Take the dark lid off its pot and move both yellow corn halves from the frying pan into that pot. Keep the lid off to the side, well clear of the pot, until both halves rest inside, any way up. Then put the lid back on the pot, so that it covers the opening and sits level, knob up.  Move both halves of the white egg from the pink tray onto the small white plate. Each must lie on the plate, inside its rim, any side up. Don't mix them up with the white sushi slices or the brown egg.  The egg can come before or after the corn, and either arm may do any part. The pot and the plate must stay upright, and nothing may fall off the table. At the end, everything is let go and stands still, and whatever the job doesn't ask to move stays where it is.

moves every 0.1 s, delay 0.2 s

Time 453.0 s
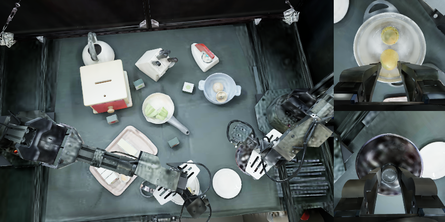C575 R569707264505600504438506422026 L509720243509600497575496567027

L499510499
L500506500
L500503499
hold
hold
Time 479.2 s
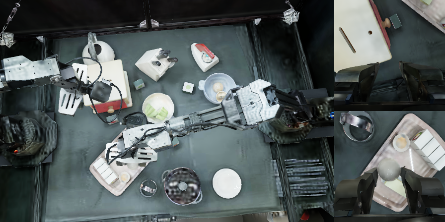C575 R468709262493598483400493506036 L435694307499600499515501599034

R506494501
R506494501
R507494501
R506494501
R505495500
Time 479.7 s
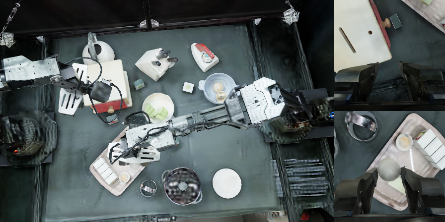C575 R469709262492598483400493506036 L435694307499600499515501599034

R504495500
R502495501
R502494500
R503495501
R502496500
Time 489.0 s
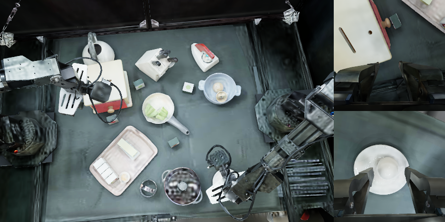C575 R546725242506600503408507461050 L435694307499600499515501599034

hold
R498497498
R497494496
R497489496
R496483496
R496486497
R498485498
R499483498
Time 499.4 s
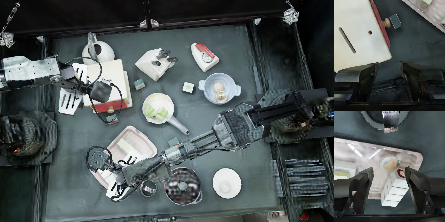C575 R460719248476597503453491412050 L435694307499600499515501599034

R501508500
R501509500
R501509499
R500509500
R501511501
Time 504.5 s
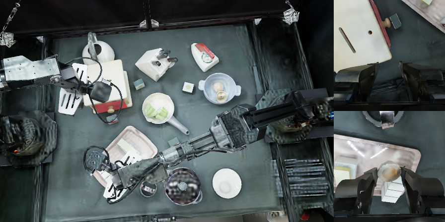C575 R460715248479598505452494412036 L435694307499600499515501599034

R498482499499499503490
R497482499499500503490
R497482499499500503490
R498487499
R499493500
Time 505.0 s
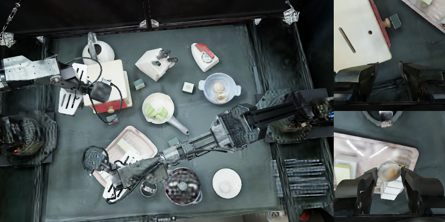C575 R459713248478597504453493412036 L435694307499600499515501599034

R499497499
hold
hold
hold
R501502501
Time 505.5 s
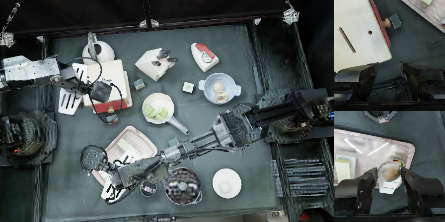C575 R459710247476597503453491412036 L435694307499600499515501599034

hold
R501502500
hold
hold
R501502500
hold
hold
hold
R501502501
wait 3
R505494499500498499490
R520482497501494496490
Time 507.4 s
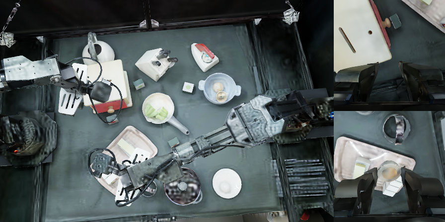C575 R475698247486599503467499406036 L435694307499600499515501599034

R574467508502482487490
R551482506501488490490
R525496504501495493490
R509504501501498496490
R503507500500499497490
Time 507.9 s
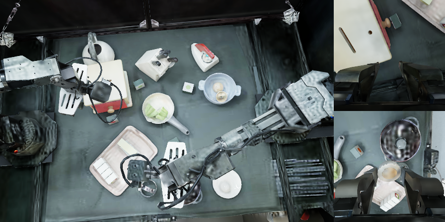C575 R506680248501600504493504400036 L435694307499600499515501599034

R501506500
R501505499
R500506499
R500505500
R500505500
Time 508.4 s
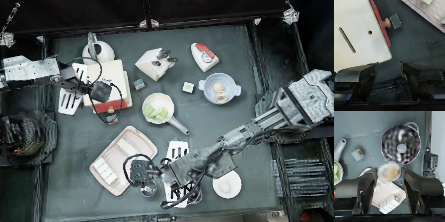C575 R508680248502600504494504400036 L435694307499600499515501599034

R500505500
R500505500
R500505501
R499503501
R500502500
hold
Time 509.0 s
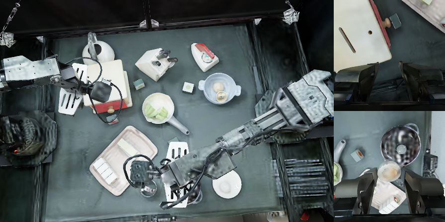C575 R508681248503600504495504400036 L435694307499600499515501599034

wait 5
R501501499500498500490
R506505497500494500490
R514513492500487500490
R524517487500479501490
R533518482499472502490
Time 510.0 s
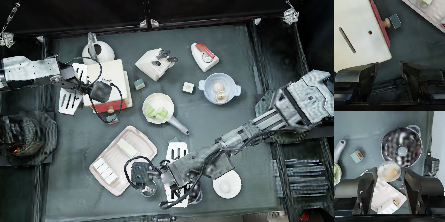C575 R509684248505600505499505400036 L435694307499600499515501599034

R541521481498467502490
R546526484499464502490
R549528489499462502490
R552531493499462502490
R553530497498463502490
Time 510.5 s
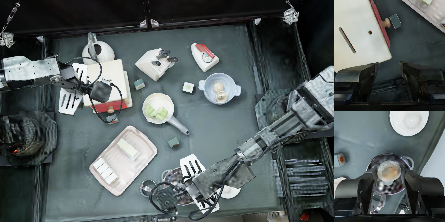C575 R527697243504600506545503411036 L435694307499600499515501599034

R551529501498465501490
R547527504499468501490
R540523506499473501490
R532517506499480501490
R520510504499487501490
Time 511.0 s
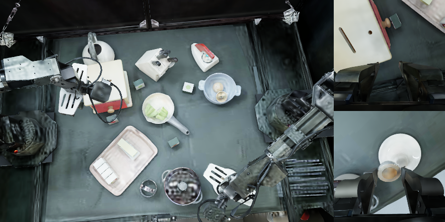C575 R550711245501600505585502447036 L435694307499600499515501599034

R511504502499493500490
R505500500
R502498498
R502498498
R502499499
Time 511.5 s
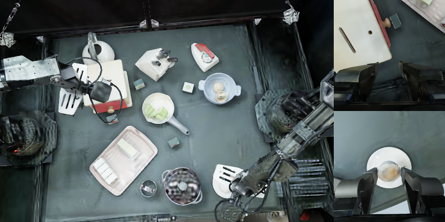C575 R557715248500600504592502461036 L435694307499600499515501599034

R502499498
R502499499
hold
hold
hold
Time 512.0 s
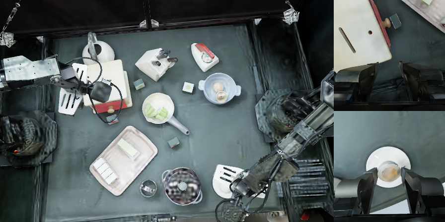C575 R557714248500600503592502461036 L435694307499600499515501599034

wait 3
R502505501
R503508502
R503510502
R501511501
R500511501
R500511500
R501512500
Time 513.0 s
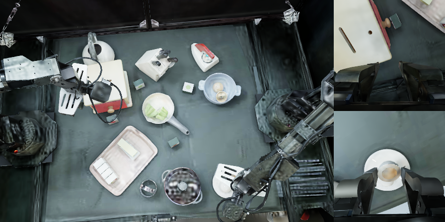C575 R558717248499600503592502461036 L435694307499600499515501599034

R500511501
R500511501
R501510501
R501510501
R500509501
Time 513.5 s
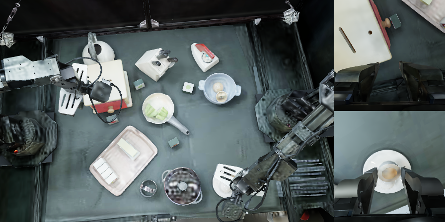C575 R558719248499600502592502461036 L435694307499600499515501599034

R500509500
R500508501
R500509501
R500508501
R500508500
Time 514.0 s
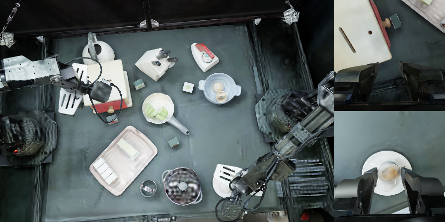C575 R558721248499600502592502461036 L435694307499600499515501599034

R500509501
R500508501
R499508500
R499508500
R498507499
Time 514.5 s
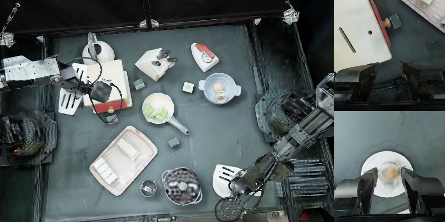C575 R558723248499600502592502461036 L435694307499600499515501599034

R498506499
R499505500
R498503499
R498503499
R498503499
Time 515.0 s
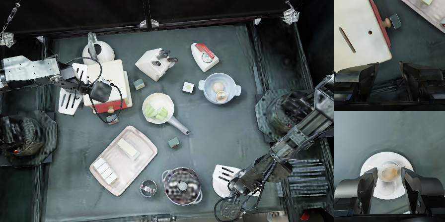C575 R558724248499600503592502461036 L435694307499600499515501599034

R498502499
hold
R498499499
hold
hold
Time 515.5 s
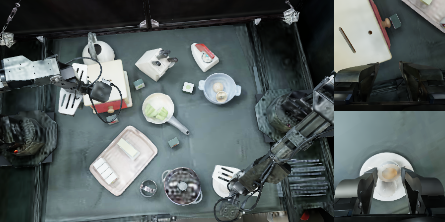C575 R558725248500600503592501461036 L435694307499600499515501599034

hold
hold
R500500501501501500515
R500500500501500500515
R500500500500500500512
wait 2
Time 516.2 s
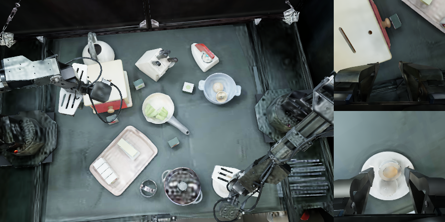C575 R557725248500600504592502461049 L435694307499600499515501599034

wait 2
R499498498
R498495497
R498489498
R498485499
R499488500
R500485500
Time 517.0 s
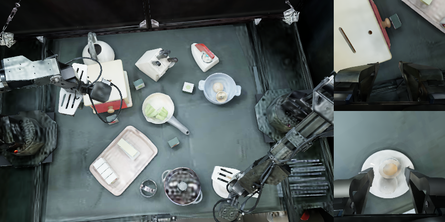C575 R557723247500600504592501461049 L435694307499600499515501599034

R501483501
R501480502
R501479501
R501479501
R501480502
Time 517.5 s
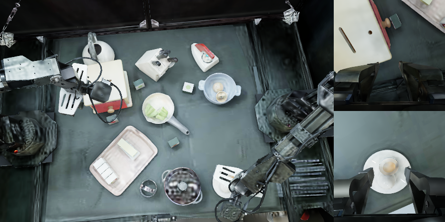C575 R558718248501600505592501461049 L435694307499600499515501599034

R501482501
R501487501
R502491502
R503494503
R504495504
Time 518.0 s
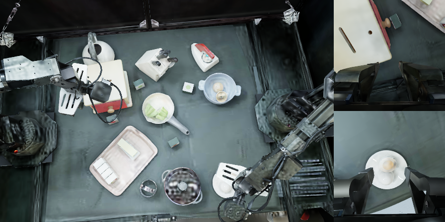C575 R559712249500600504592501461049 L435694307499600499515501599034

R505497505
R505497505
R505498505
R505498505
R505498505
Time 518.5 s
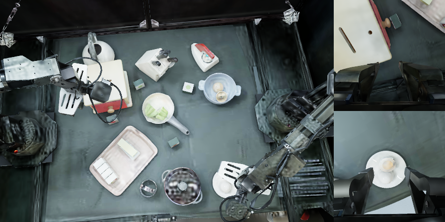C575 R560710250500600503592502461049 L435694307499600499515501599034

R505498506
R505499506
R505498505
R506499505
R506499506
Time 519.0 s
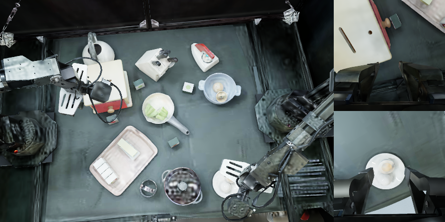C575 R561710251500600503592502461049 L435694307499600499515501599034

R505499506
R505499505
R503500504
R503500503
R502500503
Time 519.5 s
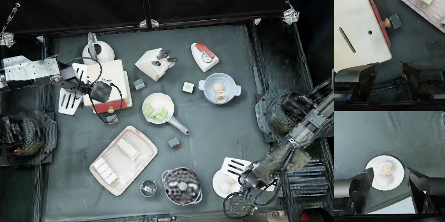C575 R562709252499600503592502461049 L435694307499600499515501599034

R502500503
R502500502
hold
hold
hold
hold
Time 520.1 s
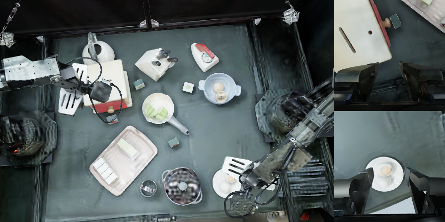C575 R562709253500600503592502461049 L435694307499600499515501599034

hold
hold
hold
hold
hold
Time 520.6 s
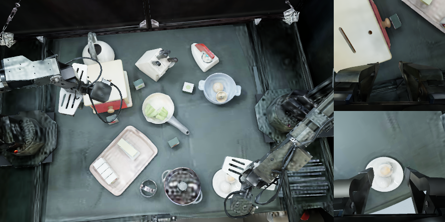C575 R562709253500600504592502461049 L435694307499600499515501599034

hold
hold
hold
hold
hold
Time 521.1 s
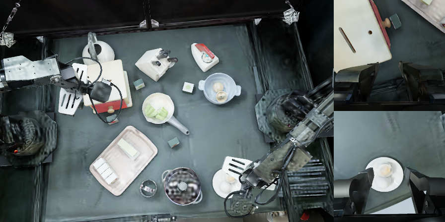C575 R562709253500600504592502461049 L435694307499600499515501599034

done
